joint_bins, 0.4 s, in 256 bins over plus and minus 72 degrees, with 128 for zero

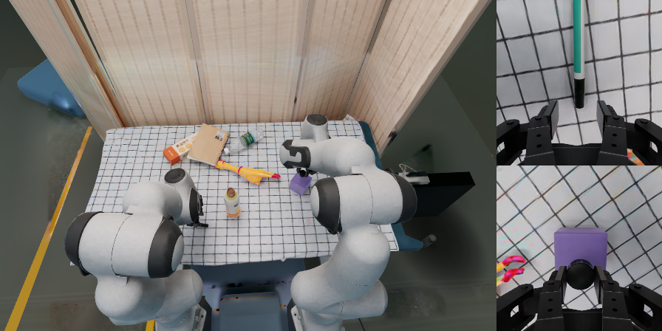R joints -6 9 7 -132 -1 141 -8, 526 -243 136, 0 0 -100, -58 -81 0, 27. L joints 13 -9 -23 -165 -21 156 -116, 343 197 82, -2 -9 -100, 99 -17 0, 39. Camera -163 -13 1219, 56 0 -83, -1 -100 -1

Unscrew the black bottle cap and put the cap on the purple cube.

128 134 128 127 127 135 129 1 128 145 128 129 131 144 126 108
